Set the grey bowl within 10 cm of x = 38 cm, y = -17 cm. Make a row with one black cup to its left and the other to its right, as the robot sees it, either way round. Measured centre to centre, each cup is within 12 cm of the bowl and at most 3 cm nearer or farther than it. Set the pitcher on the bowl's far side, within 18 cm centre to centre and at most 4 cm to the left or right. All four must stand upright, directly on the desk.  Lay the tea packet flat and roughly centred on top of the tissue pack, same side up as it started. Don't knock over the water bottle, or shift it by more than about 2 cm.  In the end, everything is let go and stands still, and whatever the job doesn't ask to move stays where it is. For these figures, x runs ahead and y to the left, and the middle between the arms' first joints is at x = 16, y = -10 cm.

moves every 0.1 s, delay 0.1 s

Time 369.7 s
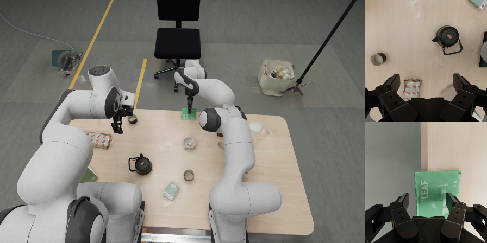C557 R518778454497588453494452412061e549687374 L435703379500600500500500400085e434618260

hold
hold
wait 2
R502500500
R502500500
hold
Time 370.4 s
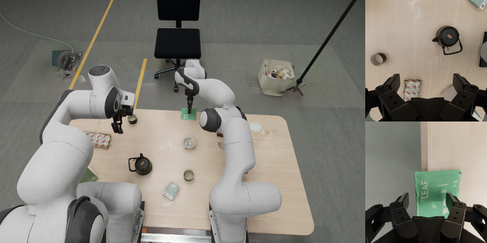C557 R518778454497588452494452412061e549688374 L435703379500600500500500400085e434618260

hold
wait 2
R501500500500500499460
R501500500500500499460
R501500500500500499460
R501500501500500499460
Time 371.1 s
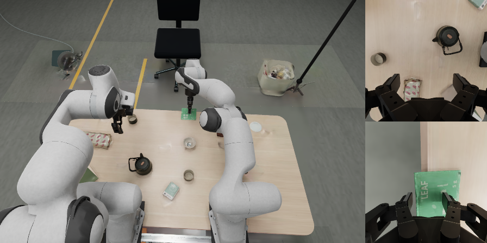C557 R518778454497588452494452412045e550688374 L435703379500600500500500400085e434618260

R501498501501500499460
R501498502501500499467e500497500
R501503501501500499472
R501505500501500499475
R501503499501500499476
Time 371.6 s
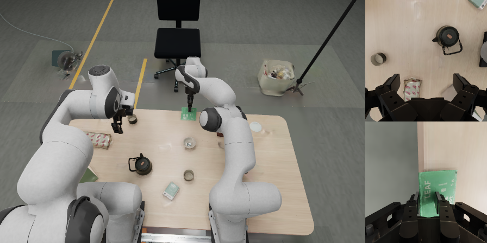C557 R518775454496587452494451413024e550687374 L435703379500600500500500400085e434618260

R501500499501500499476
R501495497501500499476
R501491496
R501488494501500498479
R501486492501500498480
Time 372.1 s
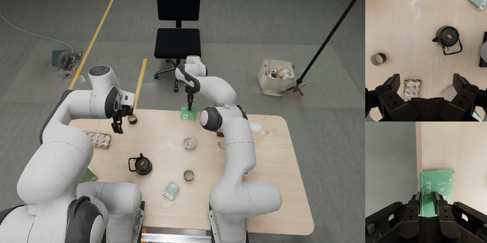C557 R518772454496587452495452413019e550685374 L435703379500600500500500400085e434618260

R501481487501500498482
R501476482501501498484
R502472477501501498486
R502469473501501499488
R502464465502501499491
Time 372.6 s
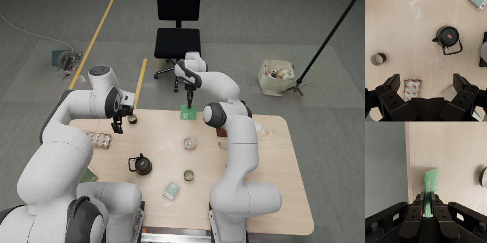C557 R517763451497587451496451413007e552674373 L435703379500600500500500400085e434618260

R502462458502502499495
R503456446
R504449435500503499500
R506460446500503498500
R509476459500503498497
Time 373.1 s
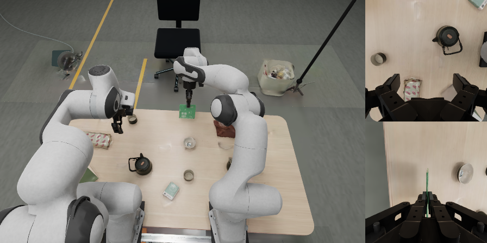C557 R514747440497588452497452412003e557655366 L435703379500600500500500400085e434618260

R510492472501504498497
R507503481500504499497
R505506486500504500497
R504505489500504500497
R503503491500504500497
